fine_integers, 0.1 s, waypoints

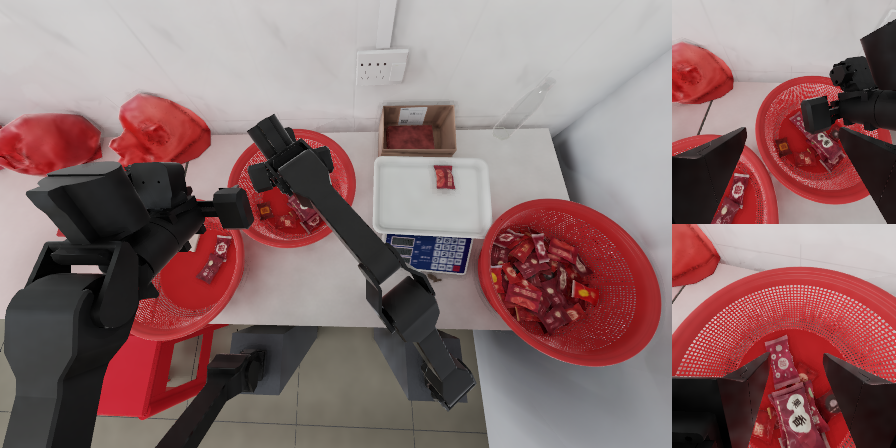R 487 136 144, 55 28 -79, 34 -93 -10, 50. L 350 232 297, 77 1 -64, 2 -100 1, 86. Camera 183 -12 660, 28 5 -96, 2 -100 -5
48677,13592,14368,-27553,-4419,-9120,4963,35007,23156,29663,28417,432,13311,8599

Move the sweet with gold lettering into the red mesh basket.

48550,12946,16094,-27613,-3346,-9251,5070,35006,23172,29652,28426,434,13312,8599
